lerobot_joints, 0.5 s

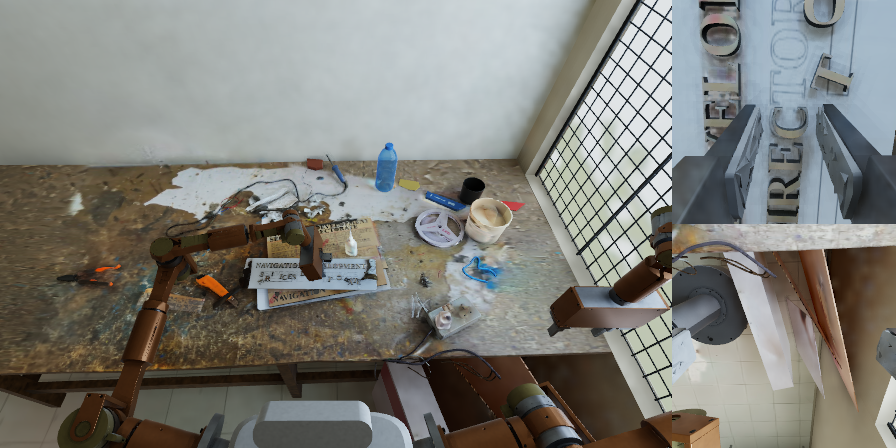R joints 65 5 -9 -115 136 124 64, 196 -532 333, -1 2 -100, -1 -100 -2, 84. L joints -4 78 -9 -74 -100 73 14, 523 24 45, -3 -27 -96, -100 -1 4, 23. Camera -85 -40 1053, 63 1 -78, 0 -100 -2
{"right_j1.pos": 64.7, "right_j2.pos": 4.8, "right_j3.pos": -9.3, "right_j4.pos": -114.6, "right_j5.pos": 135.8, "right_j6.pos": 124.2, "right_j7.pos": 63.7, "right_grip.pos": 100, "left_j1.pos": -3.7, "left_j2.pos": 78.3, "left_j3.pos": -9.1, "left_j4.pos": -74.2, "left_j5.pos": -100.0, "left_j6.pos": 73.4, "left_j7.pos": 14.1, "left_grip.pos": 27}

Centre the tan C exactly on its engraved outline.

{"right_j1.pos": 64.7, "right_j2.pos": 4.8, "right_j3.pos": -9.3, "right_j4.pos": -114.6, "right_j5.pos": 135.8, "right_j6.pos": 124.2, "right_j7.pos": 63.7, "right_grip.pos": 100, "left_j1.pos": -3.5, "left_j2.pos": 78.7, "left_j3.pos": -8.9, "left_j4.pos": -74.1, "left_j5.pos": -99.8, "left_j6.pos": 73.1, "left_j7.pos": 13.9, "left_grip.pos": 27}
